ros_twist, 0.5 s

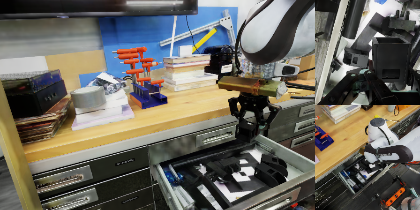R 437 4 314, -1 0 -100, 92 38 -1, 45. Camera 98 383 576, 91 -23 -34, -27 -96 -8

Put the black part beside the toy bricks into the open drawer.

twist: {linear: {x: -0.017, y: -0.003, z: -0.125}, angular: {x: 0.00, y: 0.01, z: -0.31}}
gripper: {position: 0.006}
